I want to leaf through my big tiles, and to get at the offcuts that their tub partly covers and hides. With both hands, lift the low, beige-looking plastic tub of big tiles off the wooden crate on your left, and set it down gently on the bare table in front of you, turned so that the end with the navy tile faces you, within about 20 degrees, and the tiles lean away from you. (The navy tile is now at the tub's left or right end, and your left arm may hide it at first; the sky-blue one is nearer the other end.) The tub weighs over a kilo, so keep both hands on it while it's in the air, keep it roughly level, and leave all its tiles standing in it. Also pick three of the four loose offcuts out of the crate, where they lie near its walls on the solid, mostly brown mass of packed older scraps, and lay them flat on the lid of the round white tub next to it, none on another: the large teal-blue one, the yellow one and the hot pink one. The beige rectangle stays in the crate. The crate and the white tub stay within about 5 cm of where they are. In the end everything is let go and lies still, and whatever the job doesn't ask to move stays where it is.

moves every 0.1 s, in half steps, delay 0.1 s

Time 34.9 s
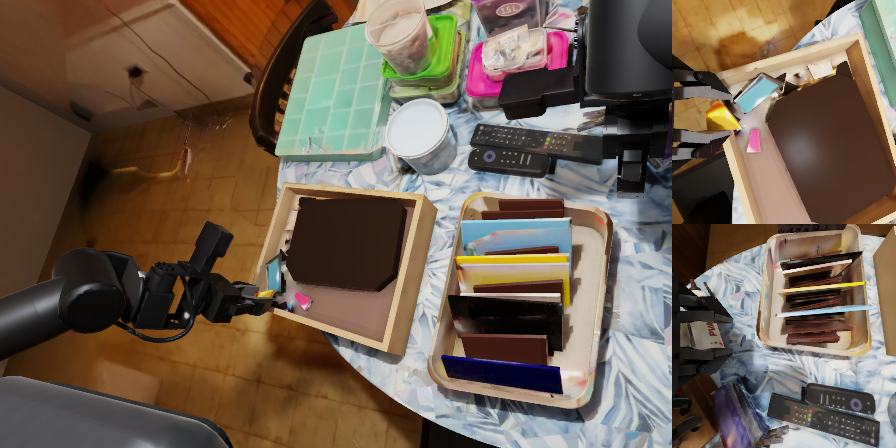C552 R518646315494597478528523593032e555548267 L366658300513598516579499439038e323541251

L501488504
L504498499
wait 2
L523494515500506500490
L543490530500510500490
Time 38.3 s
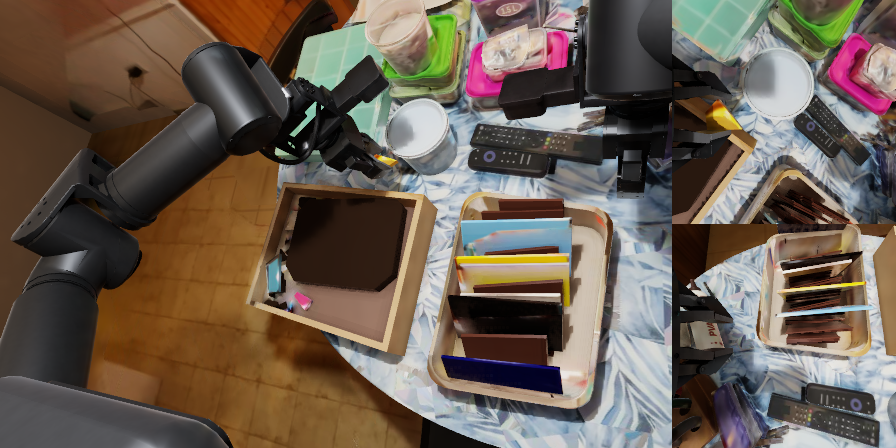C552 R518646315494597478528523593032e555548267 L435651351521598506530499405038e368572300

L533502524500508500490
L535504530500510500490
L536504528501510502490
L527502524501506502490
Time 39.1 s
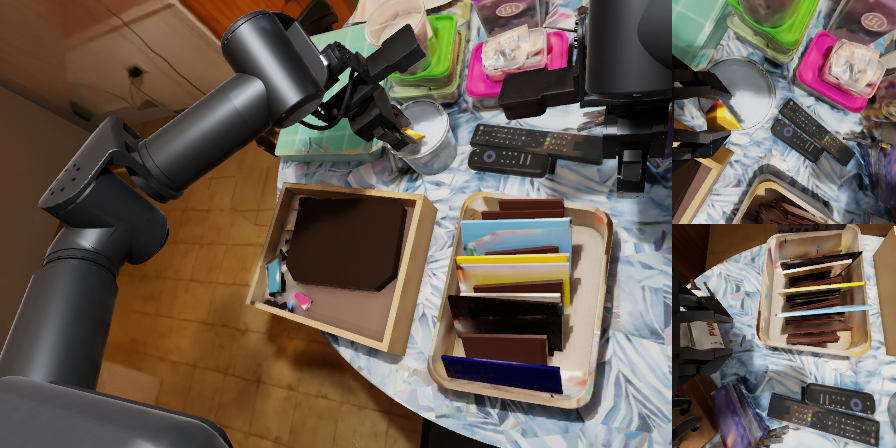C552 R518646315494597478528523593032e555548267 L446652360521598505521500402038e383570304

L502516501
L504516501500502500490
L504514499
L504516499
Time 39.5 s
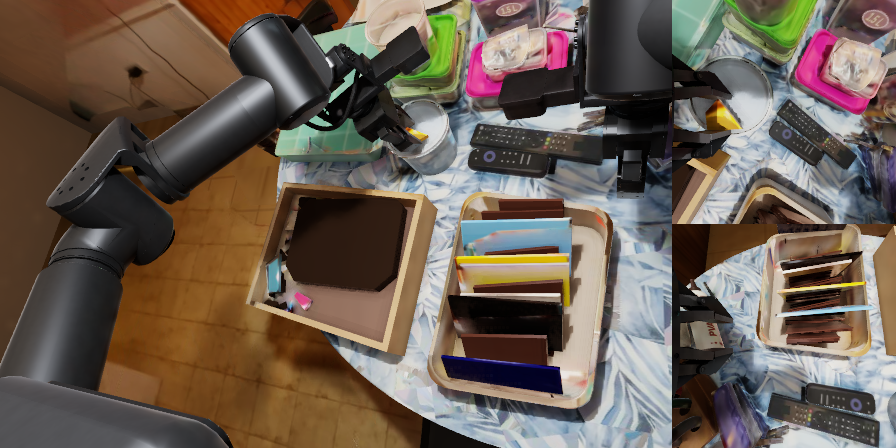C552 R518646315494597478528523593032e555548267 L447655360521598505521500402038e384571304

L502510499
L501504498
hold
hold
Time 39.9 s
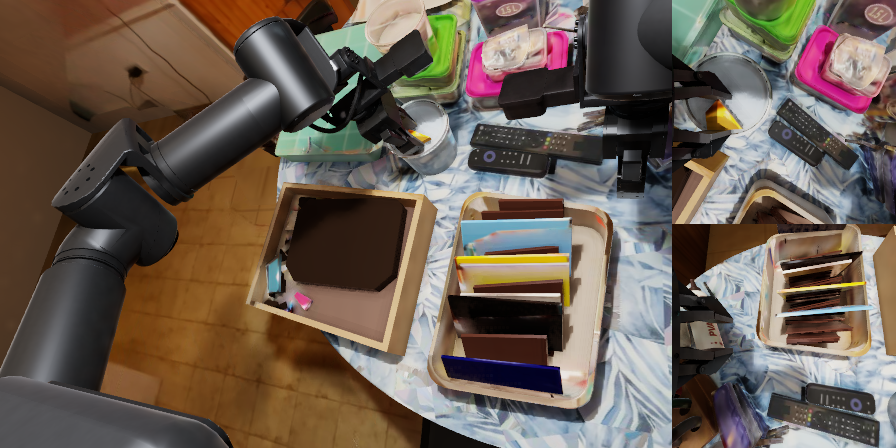C552 R518646315494597478528523593032e555548267 L447656360521598505520500402038e385572304

L500500500500502500540
L500500500500502500540
L500498500498500501540
L500494500500500500525
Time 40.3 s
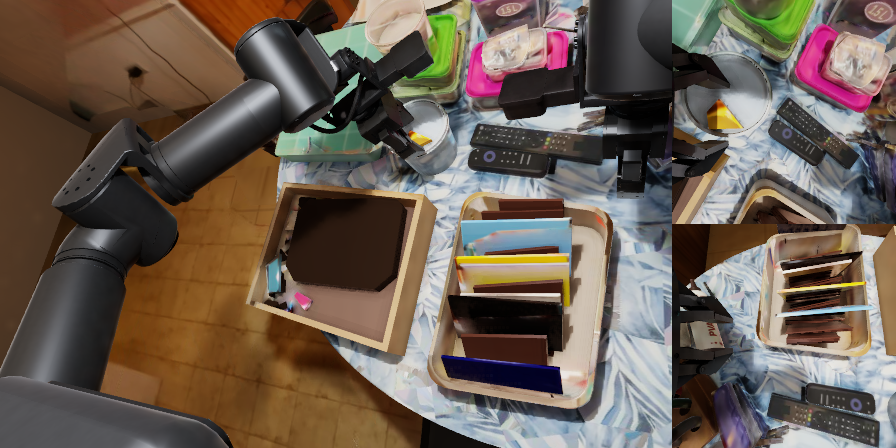C552 R518646315494597478528523593032e555548267 L447656360521598504520500402070e384571304

L498472499500500500512
L493450498
L471456491
L448476476
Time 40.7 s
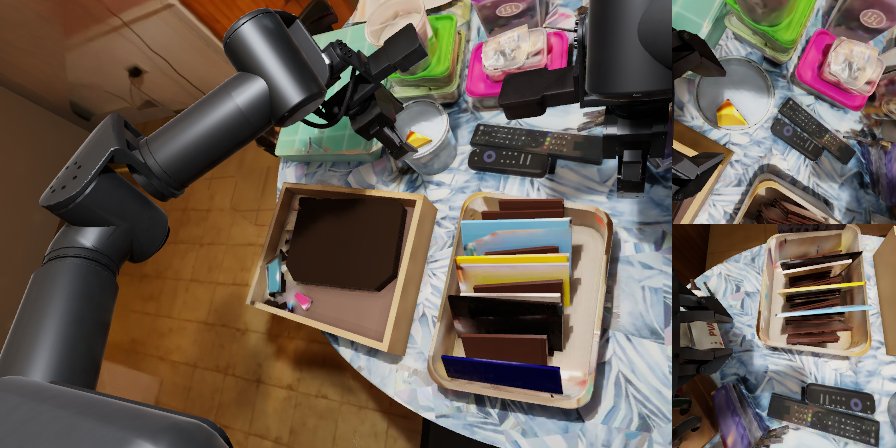C552 R518646315494597478528523593032e555548267 L447652359520598504520500402088e383569305

L437488471500496500500
L442494468
L439500466
L435506465
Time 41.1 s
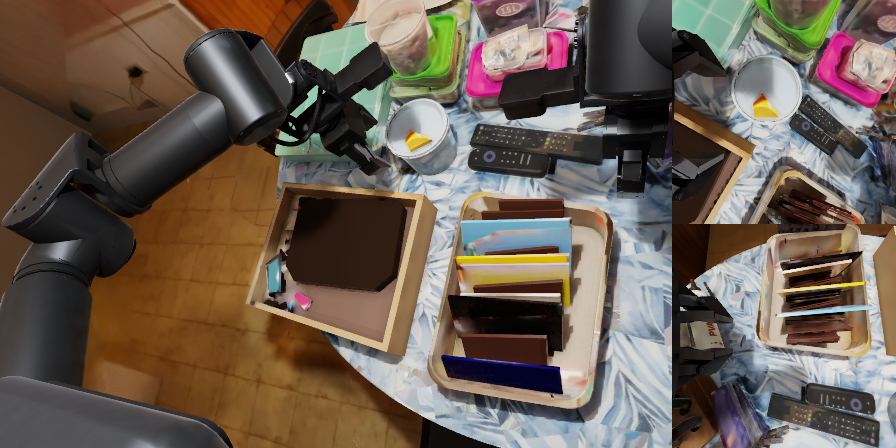C552 R518646315494597478528523593032e555548267 L434649353521598504521500402088e368567301

L459504478
L460504475500498500500
L448504468
L434506468
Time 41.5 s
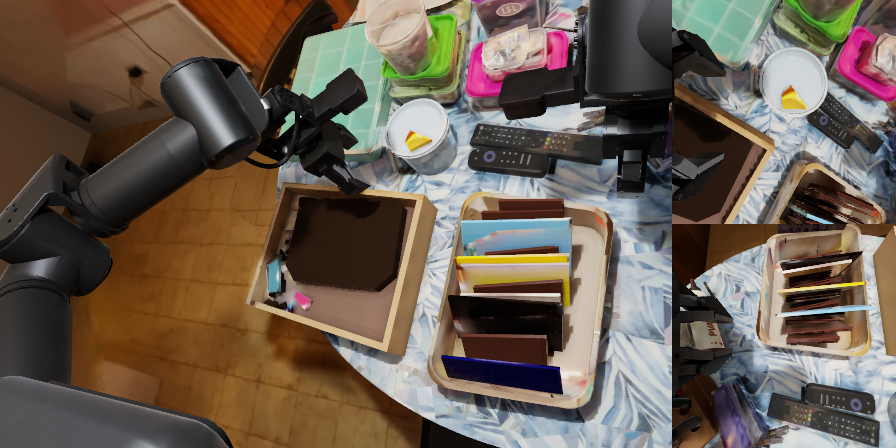C552 R518646315494597478528523593032e555548267 L424650347521598505522500402088e358567296

L459504478e464508472
L458506476500498500500e463508470
L450504468
L434506468500496500500
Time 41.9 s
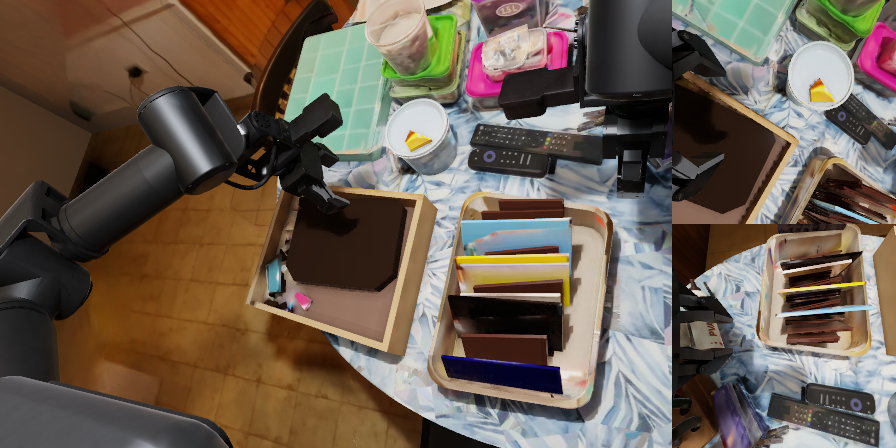C552 R518646315494597478528523593032e555548267 L413651342521598505522500403088e349567290

L459504478
L458506476
L449504470
L432508462498496501500
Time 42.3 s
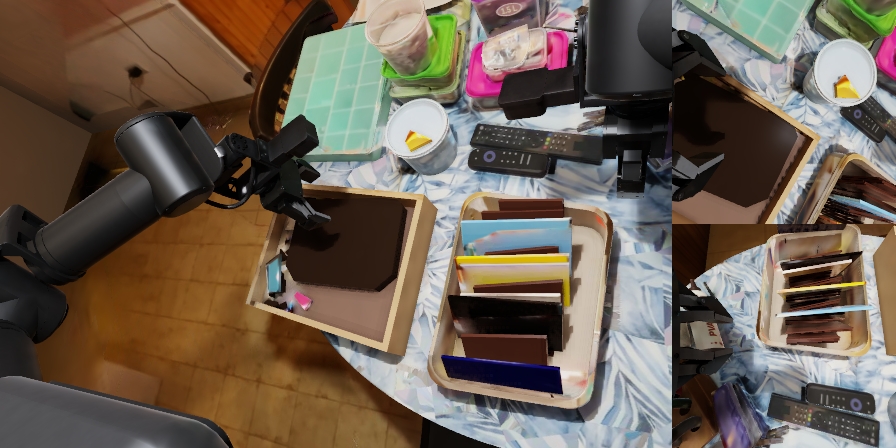C552 R518646315494597478528523593032e555548267 L403651337521598506524501403088e340566282

L458506474
L458506476
L449506470
L432508462
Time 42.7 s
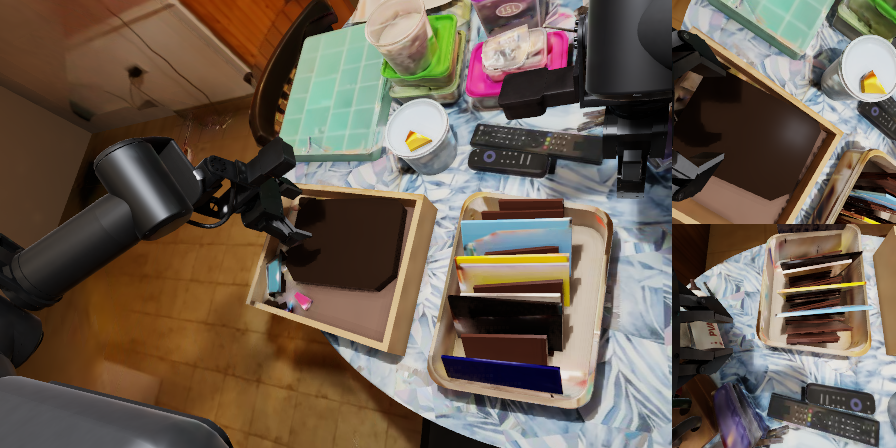C552 R518646315494597478528523593032e555548267 L395652332521598506525500403088e334564275

L458506474
L458506474498498501500
L448504468
L432508462499496502500
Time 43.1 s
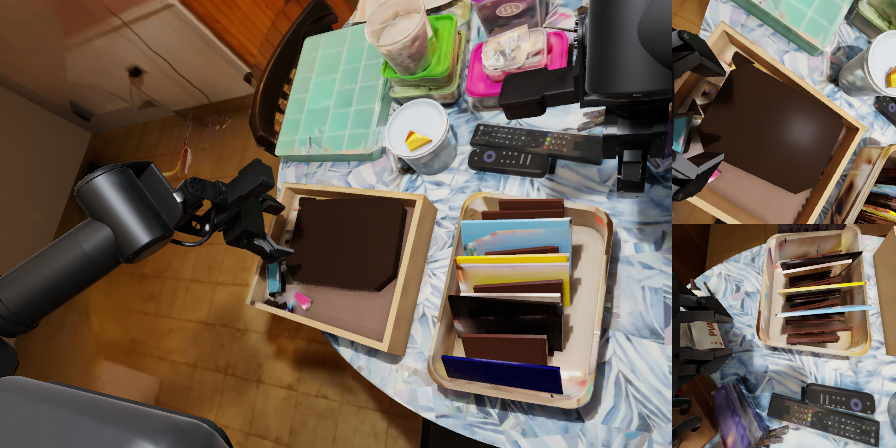C552 R518646315494597478528523593032e555548267 L383653326521598506525500403088e328561266

L458506474
L460506475
L458506474
L451508472
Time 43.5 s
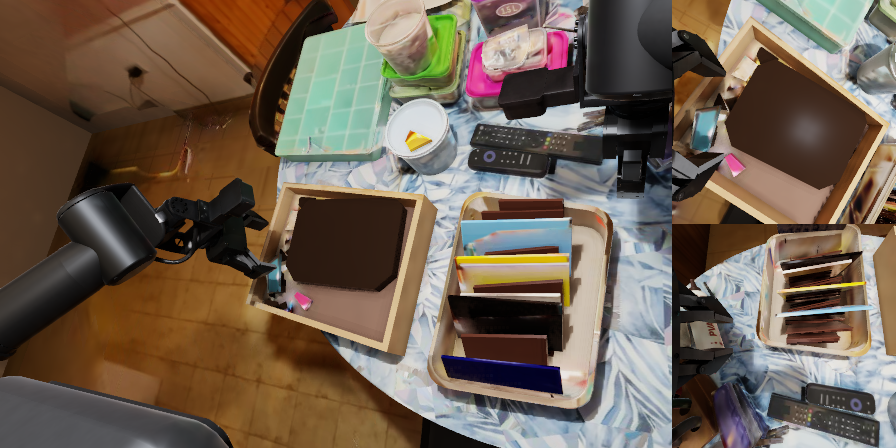C552 R518646315494597478528523593032e555548267 L373654321520598506526500404088e324558257

L465506476500498500500
L470504481
L478510487
L485514490
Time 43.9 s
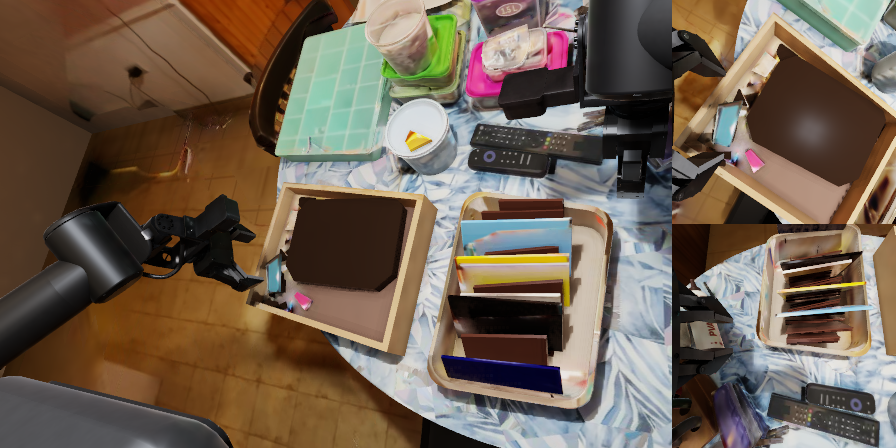C552 R518646315494597478528523593032e555548267 L366655317520598506527501404088e322556251

L488514493
L488512495
L488512495
L488512493
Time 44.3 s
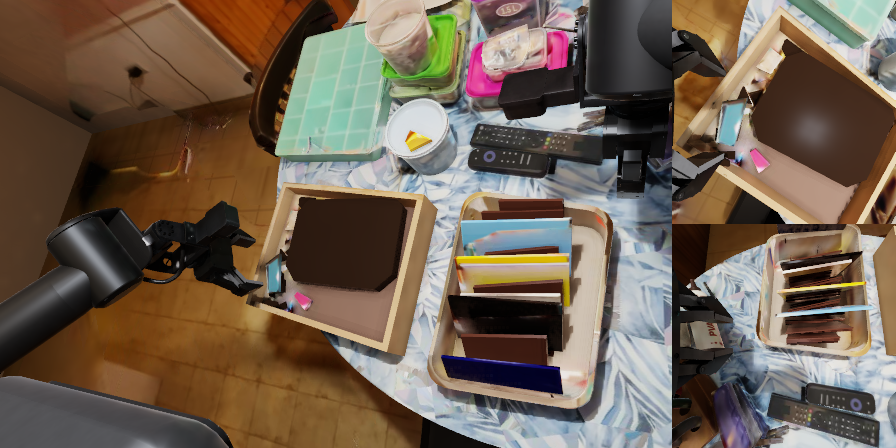C552 R518646315494597478528523593032e555548267 L364658316520598506527500404088e322556251

L490512494
L493508498
L498502499
hold
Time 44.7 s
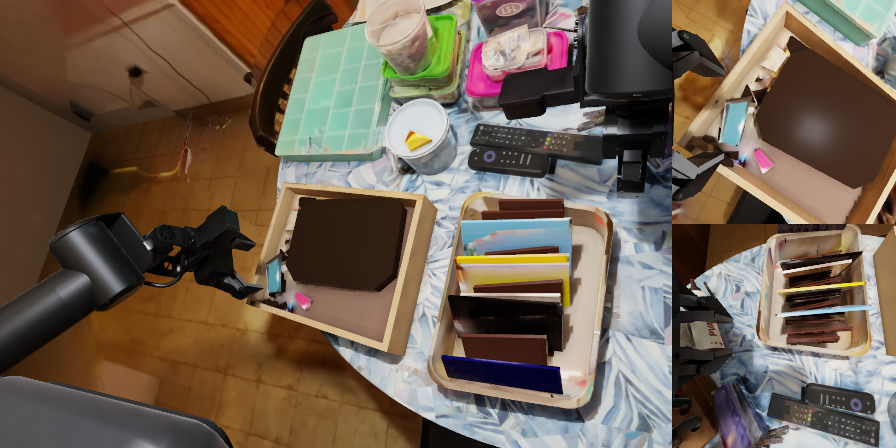C552 R518646315494597478528523593032e555548267 L363659315520598506527500404088e322556250

hold
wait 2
L499500498498484501460
L501500496498468501460
L506498498500464500463
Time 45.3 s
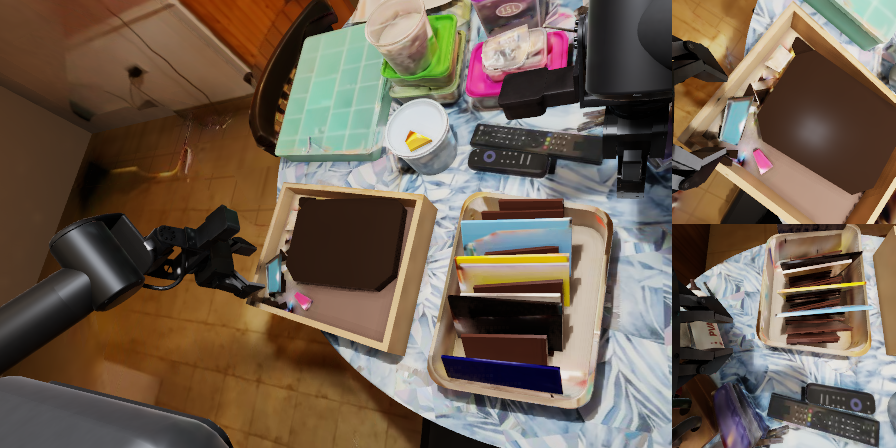C552 R518646315494597478528523593032e555548267 L362660314519598507536499407069e322556250

L506496500500464500482
L505496503500462500492
L505494503500462500500
L504494501500464500500
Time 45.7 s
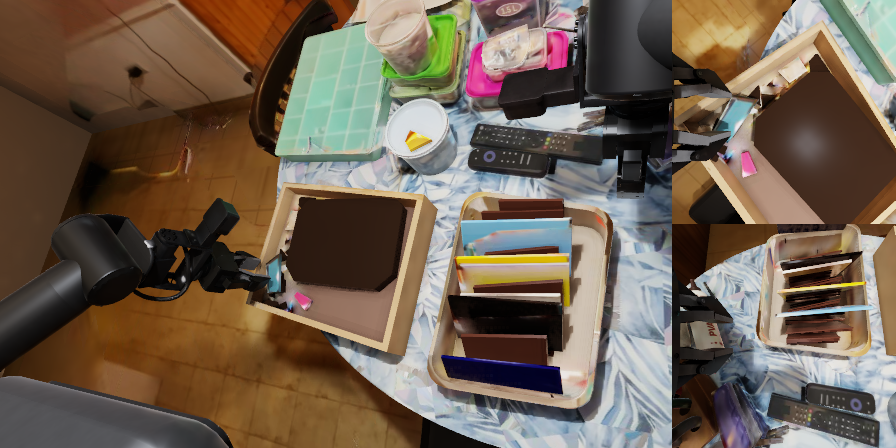C552 R518646315494597478528523593032e555548267 L363660313516598511561499421041e322556251

L503496503501464502500
L502498501499462502500
L504498501498462501500
L502498499500462500500
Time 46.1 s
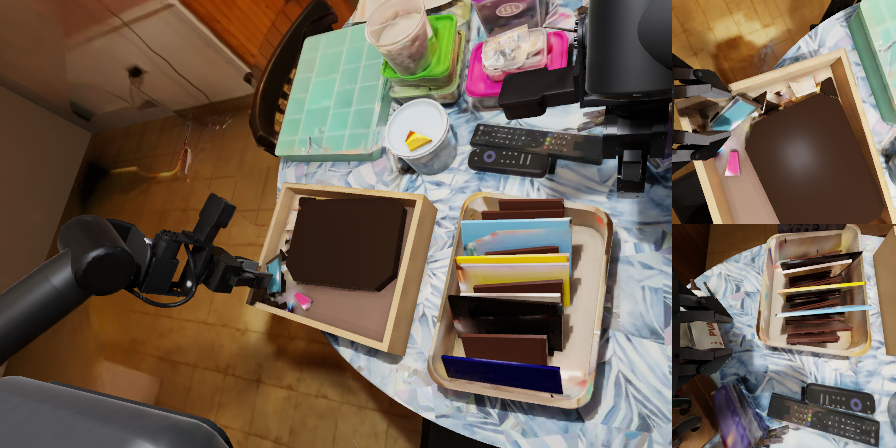C552 R518646315494597478528523593032e555548267 L364659312512598514581499441041e322556252

L502498499500462500500
L501500496498462501500
L501502496498462501500
L500504494498462501500
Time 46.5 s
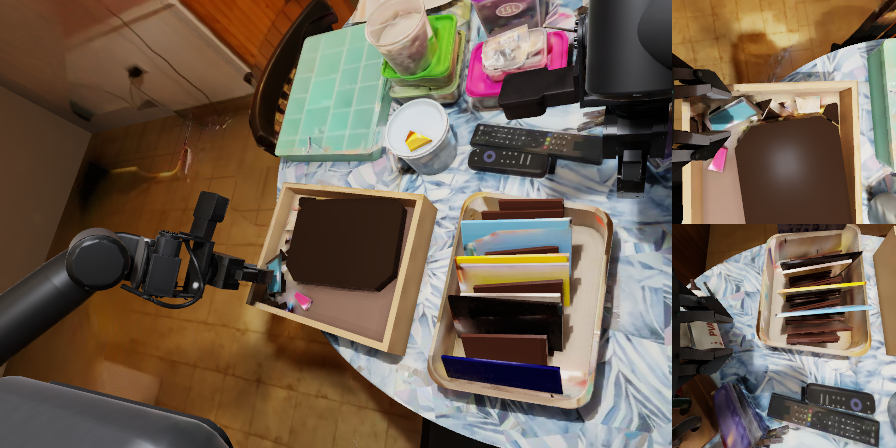C552 R518646315494597478528523593032e555548267 L365659312508598516593499463041e322556252

L498506494498462501500
L500506494498462501500
L502508491498462501500
L502518493498466501500
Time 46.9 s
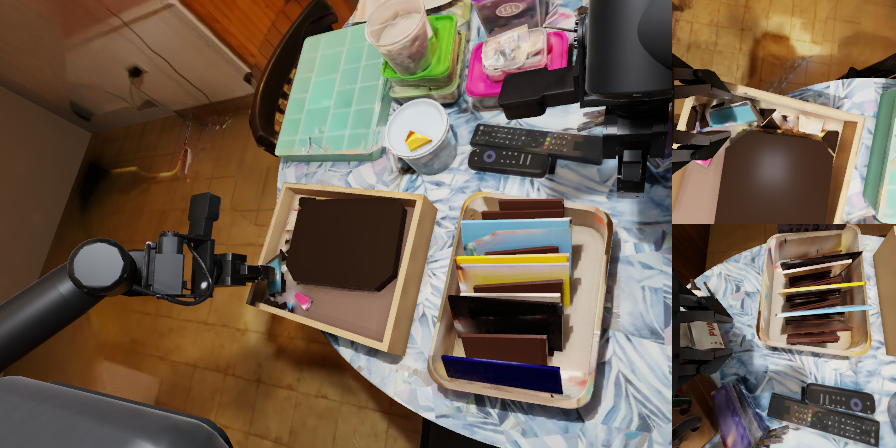C552 R518646315494597478528523593032e555548267 L365659312502599516600499491041e322556251

L502526491498474501500
L502520493498486501500
L503516495
L502514499
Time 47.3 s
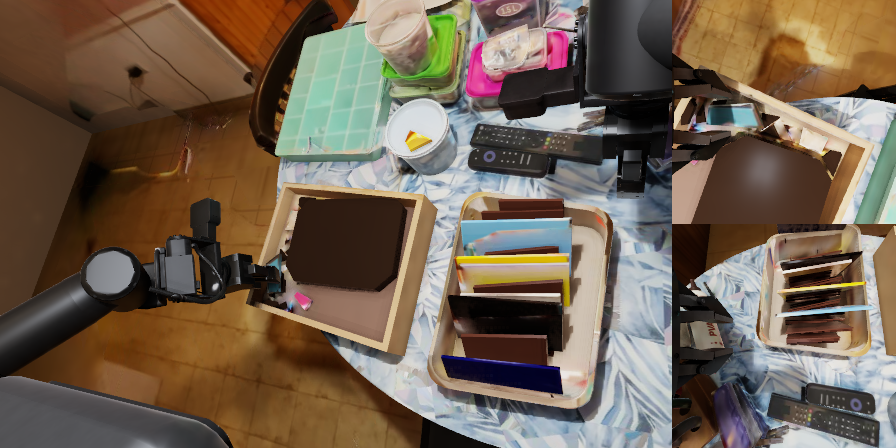C552 R518646315494597478528523593032e555548267 L365663310499599516600500510041e322557252

L500516500
L500516500
L500516500
L500516500
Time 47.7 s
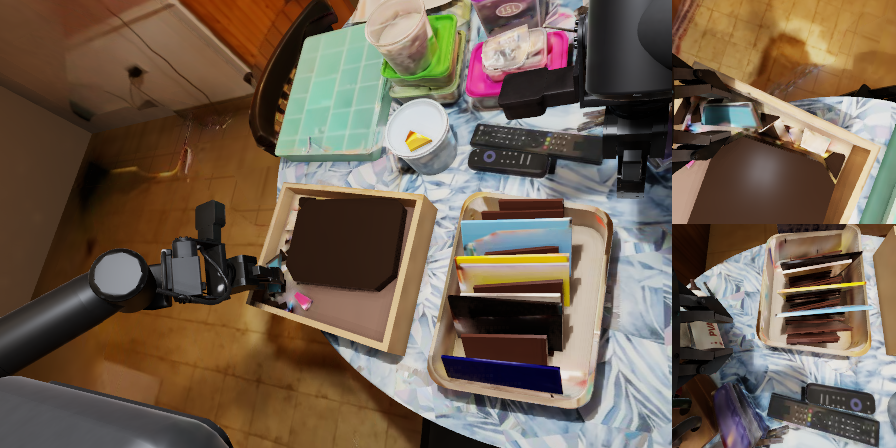C552 R518646315494597478528523593032e555548267 L365666310499599516600500510041e323558253

L500510500
L500504500
hold
hold
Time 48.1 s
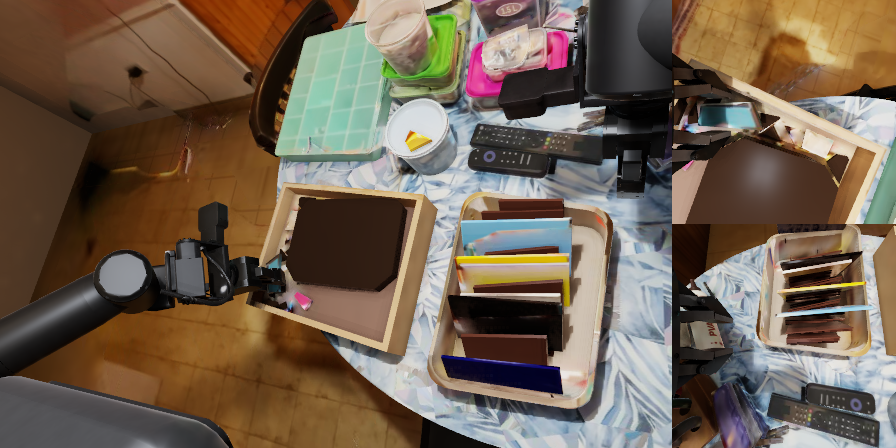C552 R518646315494597478528523593032e555548267 L365667310499599515599500510041e323559254

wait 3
L502500499500500500473
L500500500500500500473
L501500498500500500481
L500498500500500500483
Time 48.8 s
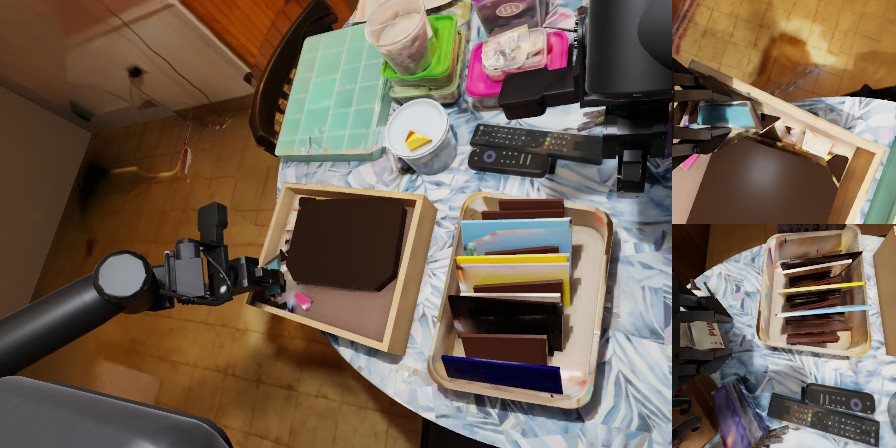C552 R518646315494597478528523593032e555548267 L365667310498599516599500510031e323559253

L500498500500500500483
L500496500500500500483
L500472500
L501446502
L501434504
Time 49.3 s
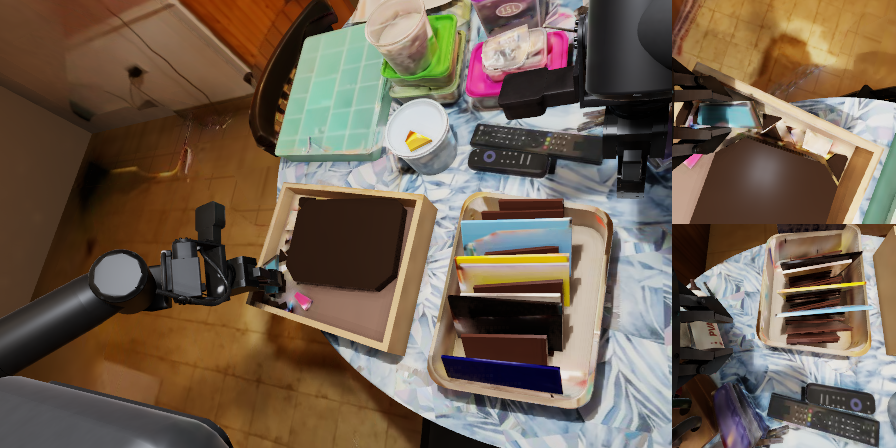C552 R518646315494597478528523593032e555548267 L365664310498599515599500510031e322558252

L500432506
L500458508
L500484508
L501496502
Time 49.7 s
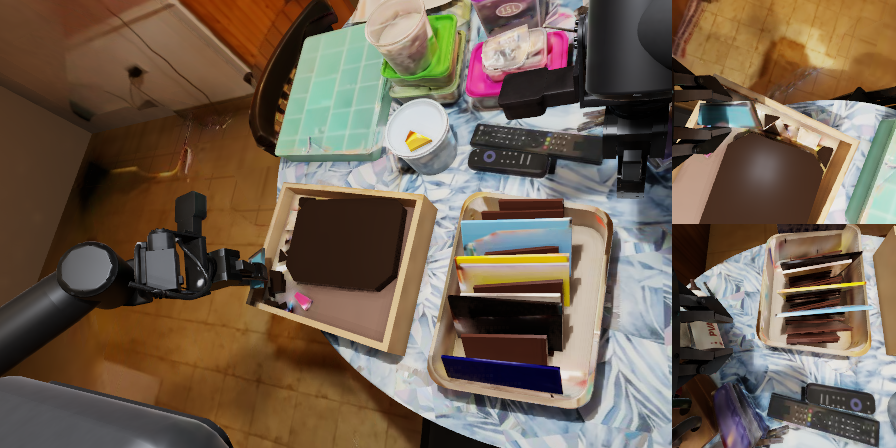C552 R518646315494597478528523593032e555548267 L365655310499599515599500510031e321555248

L501496502
L501496502
L501496502
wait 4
L516496514500512500490
L534494526500526500490
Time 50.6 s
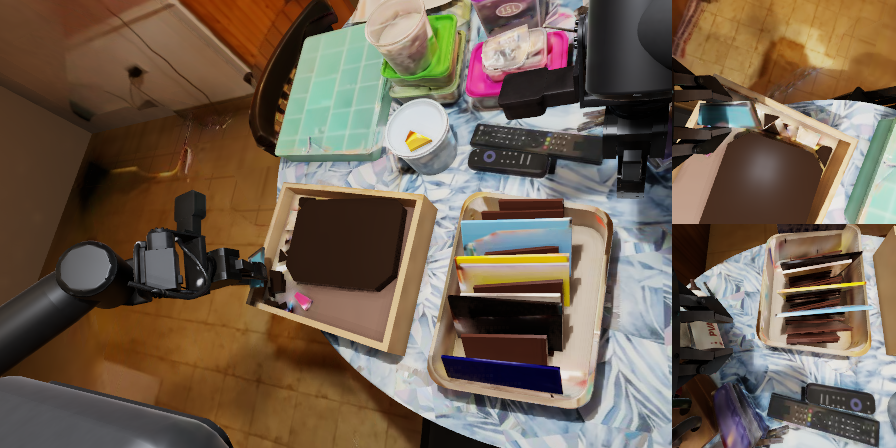C552 R518646315494597478528523593032e555548267 L366654310499599515600500509031e321555249

L550490541502534499490
L555490543502536499490
L558490547501536498490
L556490547499536498490
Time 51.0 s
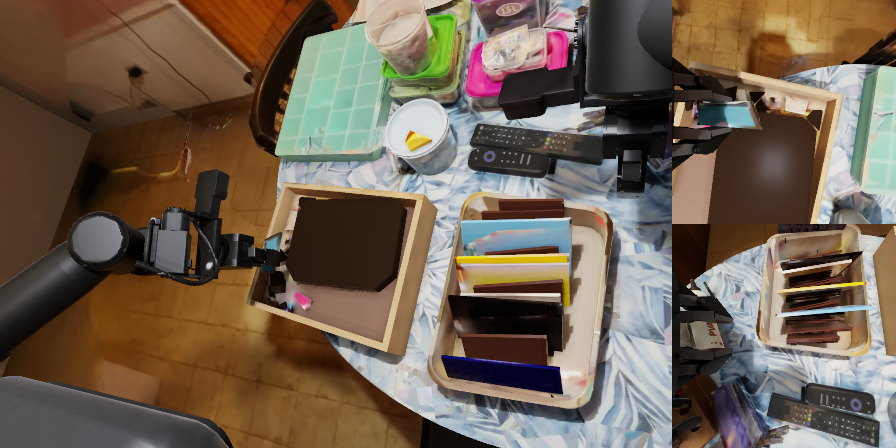C552 R518646315494597478528523593032e555548267 L375653317502599515599500484031e325558259

L554492548500536500490
L556492547502538499490
L557492545502538499490
L557492545502536499490
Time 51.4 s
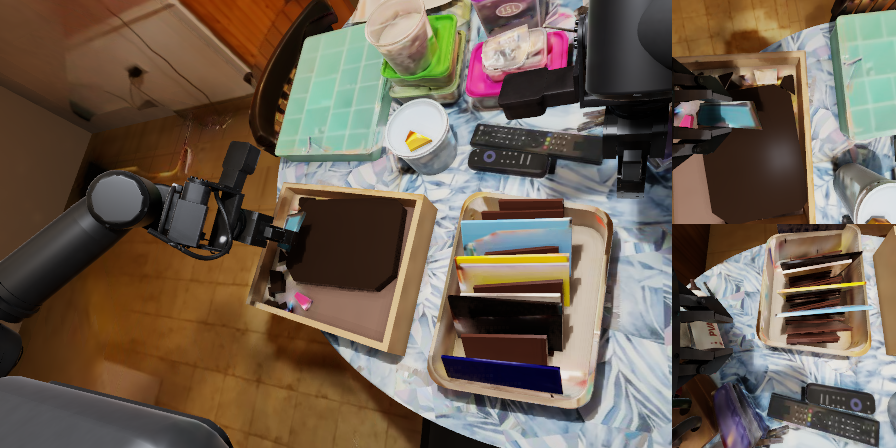C552 R518646315494597478528523593032e555548267 L385651325506599514592500461031e330561270

L557494545500536500490
L555494545500536500490
L557494545501536498490
L557496543502536499490
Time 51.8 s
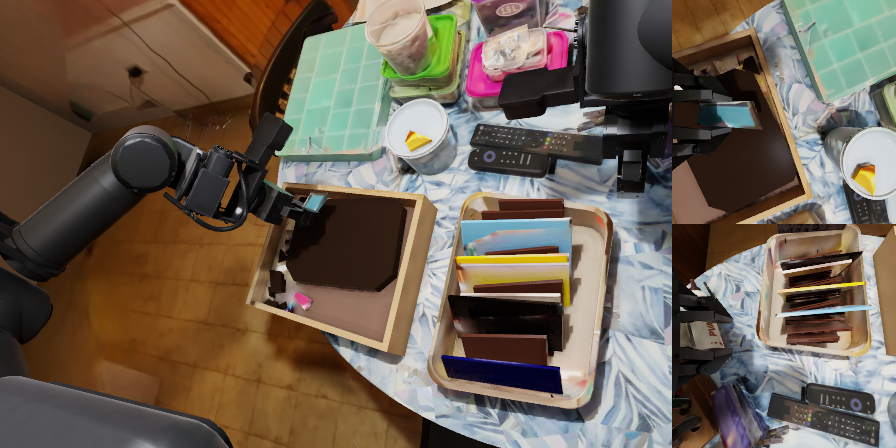C552 R518646315494597478528523593032e555548267 L397650335510599512576500435031e341562284

L557498543500536500490e553508546
L558500540500538500490
L558500540500536500490
L555502537498538501490
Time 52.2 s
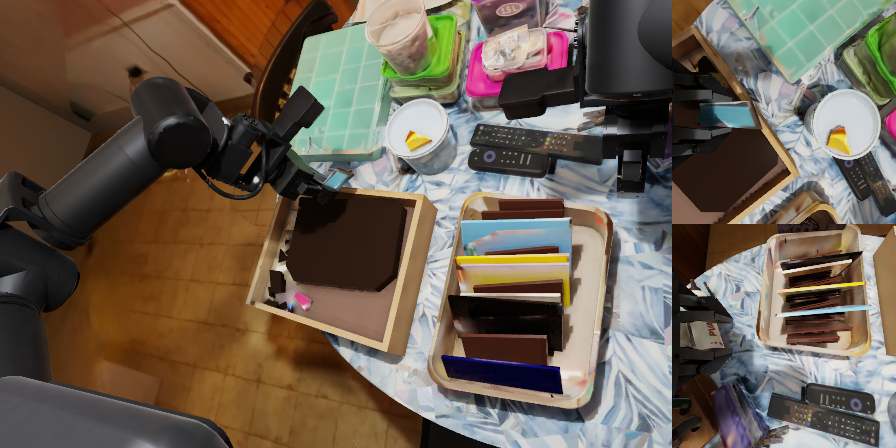C552 R518646315494597478528523593032e555548267 L409650344513599509555500417031e351562293

L554502540500538500490
L552504540501536502490
L552504540501536502490
L552504540501538502490
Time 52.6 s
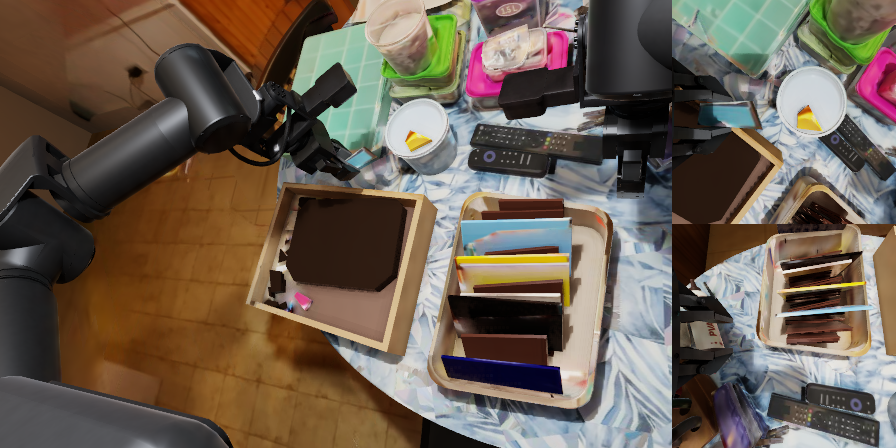C552 R518646315494597478528523593032e555548267 L421650352516599505530500405031e362560300

L550504539501536502490
L550504539501536502490
L550504541501536502490
L548504541501536502490
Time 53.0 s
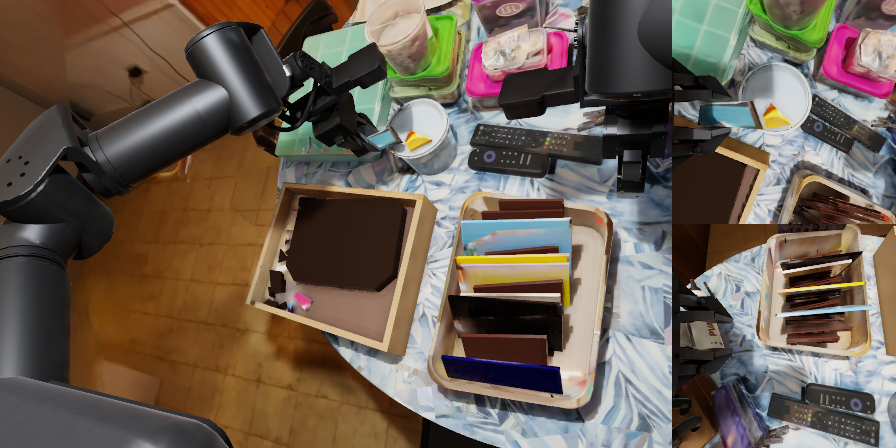C552 R518646315494597478528523593032e555548267 L432650360516599501503500400031e375558304

L548504541501536502490
L545506538499534502490
L526508522499520502490
L520510520501516502490
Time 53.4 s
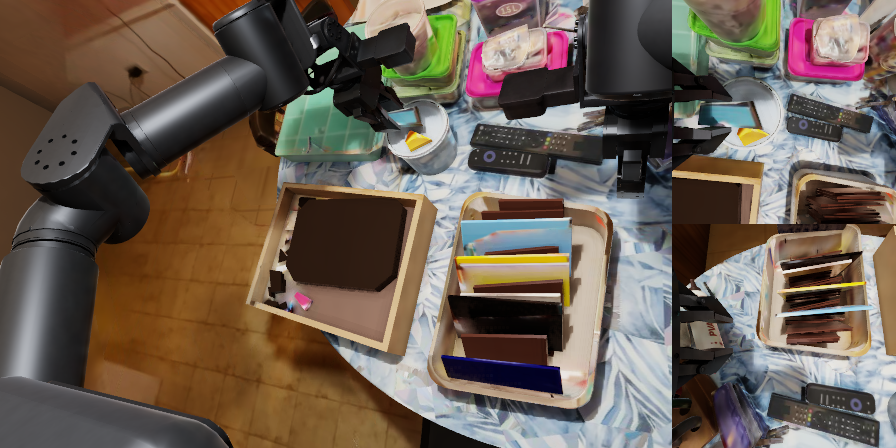C552 R518646315494597478528523593032e555548267 L442650368516599497479500402031e388560307

L522512519500520500490
L525514516498518501490
L516512514499512502490
L508510508501508502490
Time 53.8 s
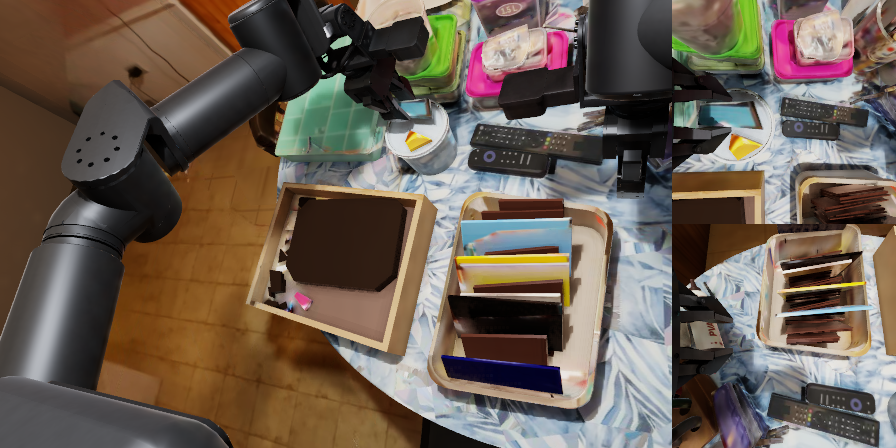C552 R518646315494597478528523593032e555548267 L447651372515599495466500406031e397564307

L502514501
L498518501
L501520498498504501490
L501520498
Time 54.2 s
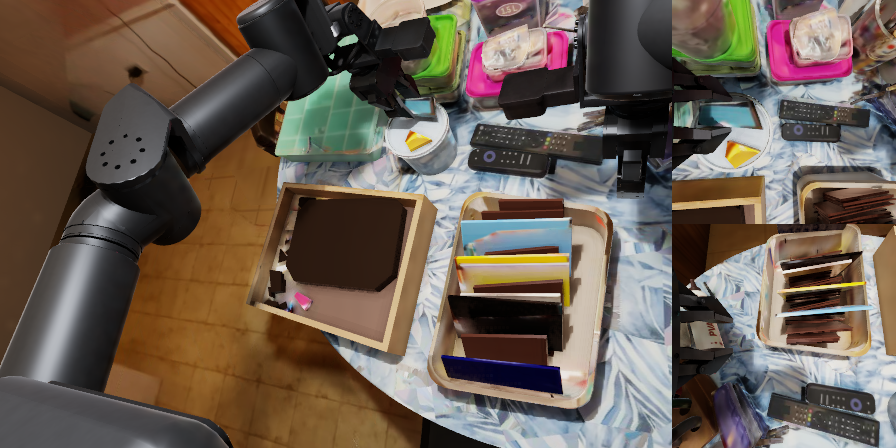C552 R518646315494597478528523593032e555548267 L448652374515599495464501407031e402567306

L501518498
L501516498
L499510498
L499506498
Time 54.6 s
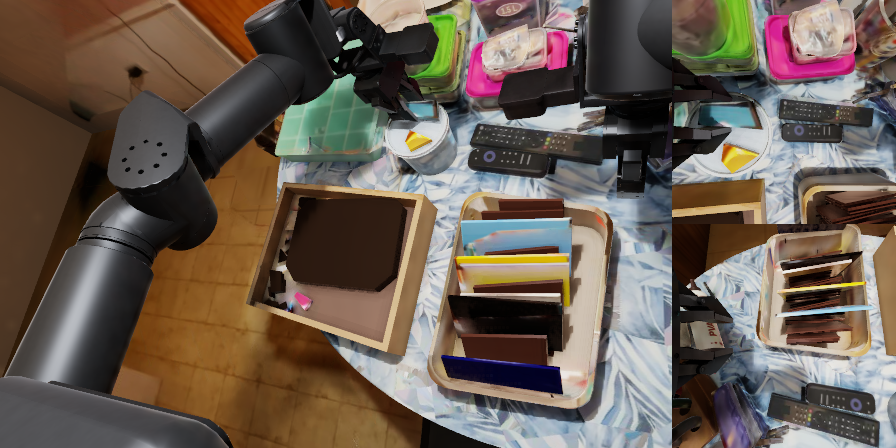C552 R518646315494597478528523593032e555548267 L449656374515599495463501407031e406570305

hold
L503502495
L501502496
hold
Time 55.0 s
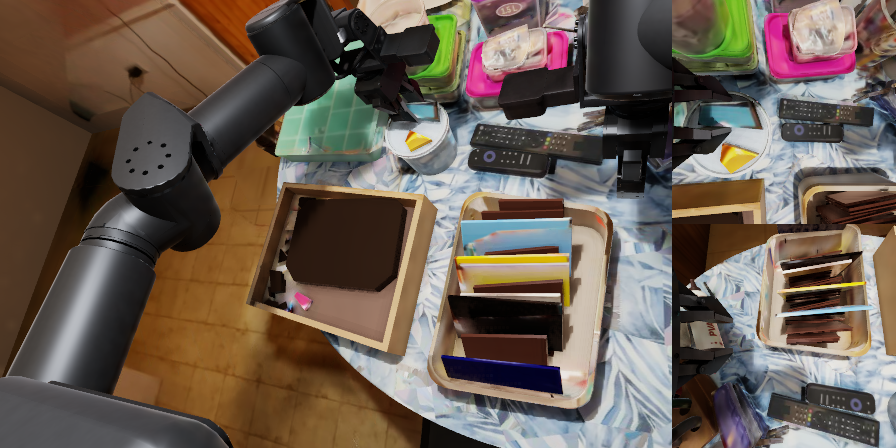C552 R518646315494597478528523593032e555548267 L449656374515599494463500407031e406571304

hold
hold
hold
L500500500501502502514
L500500500501502502512
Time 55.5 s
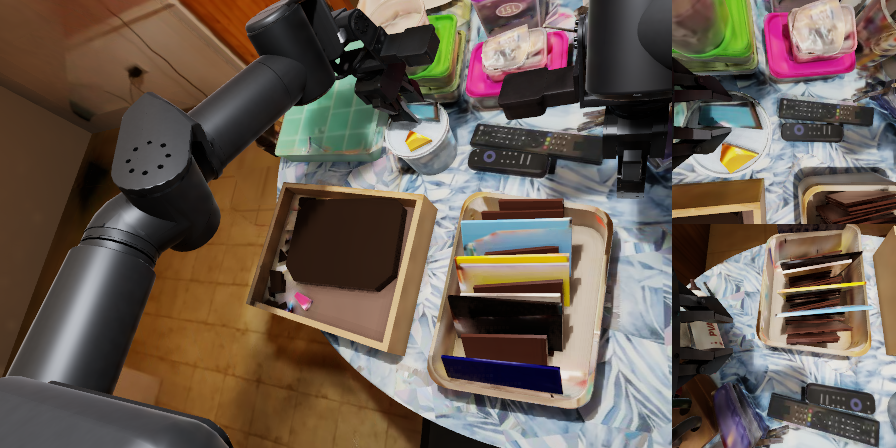C552 R518646315494597478528523593032e555548267 L449656374515599494463500407031e406571304

L501498498500502500509
hold
L498476499
L497456497500498500500
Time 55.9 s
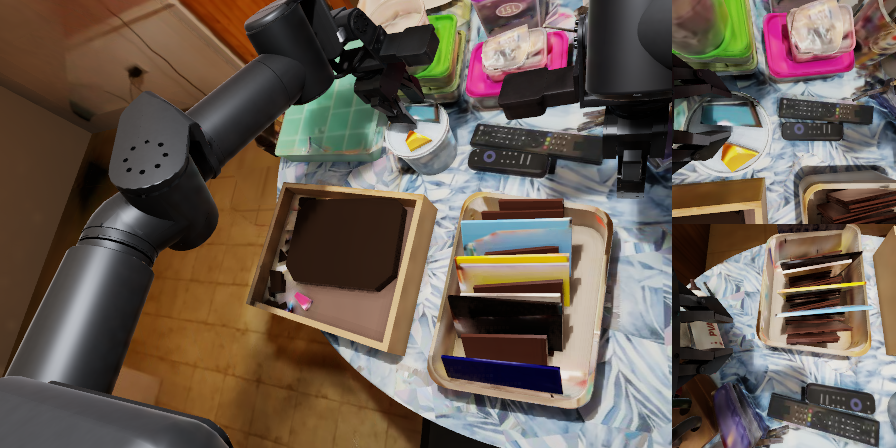C552 R518646315494597478528523593032e555548267 L449655373515599494462500408041e406570305

L478458479501488502500
L460478457499478504500
L458488451499482504500e411474499
L460494451499482502500e424488493
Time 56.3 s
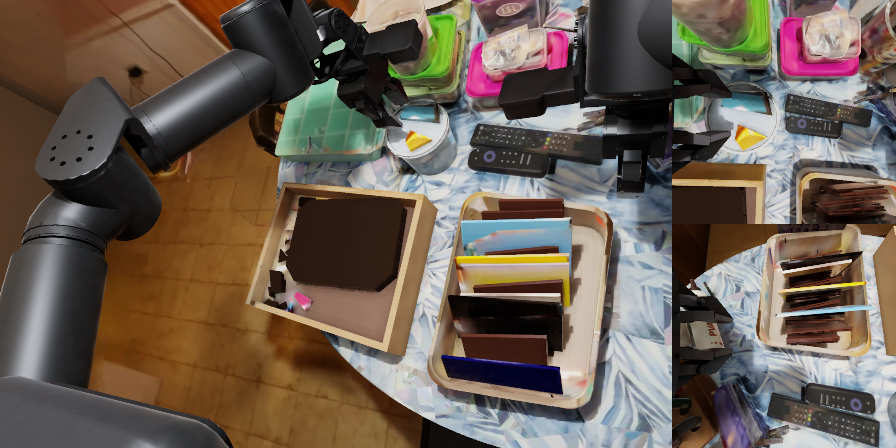C552 R518646315494597478528523593032e555548267 L443649368513599496473500404041e390560307

L463502446498478501500
L457504445499478502500
L459504445499478502500
L455504446499476502500
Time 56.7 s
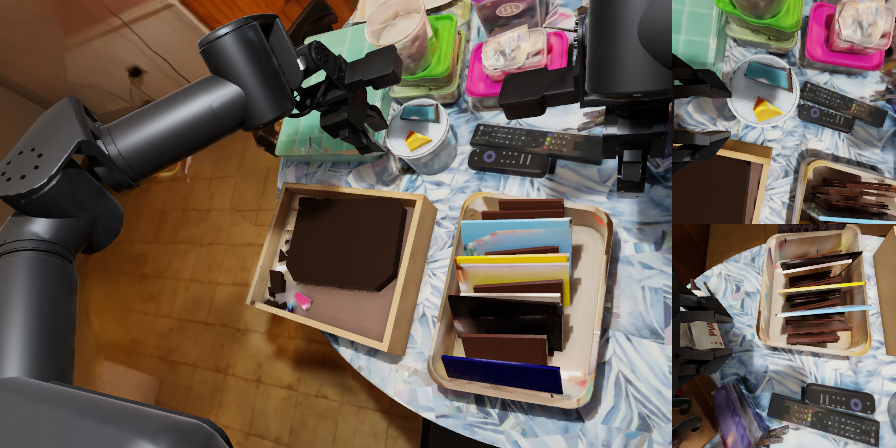C552 R518646315494597478528523593032e555548267 L434649358512599497489499401041e376558305

L457504447499478502500
L457504445499478502500
L454506444499476502500
L455506446499476502500
